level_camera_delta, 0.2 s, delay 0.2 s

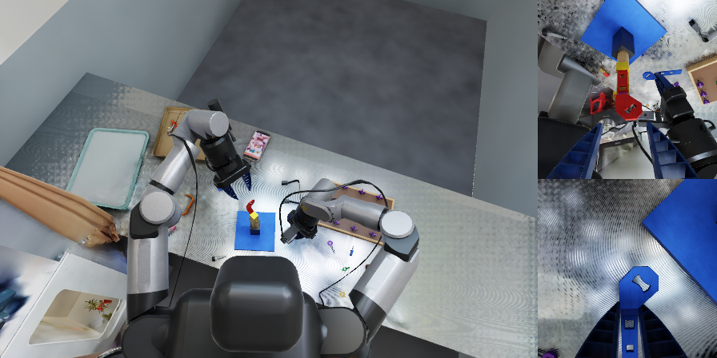R 125 1135 302, -18 97 -17, -70 0 71, 17. L -70 901 379, 33 86 -37, 77 -2 64, 46. Camera 1193, 2 90 43, 100 -2 0

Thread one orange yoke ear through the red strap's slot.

R500500500500500500483 L427544510532528507499
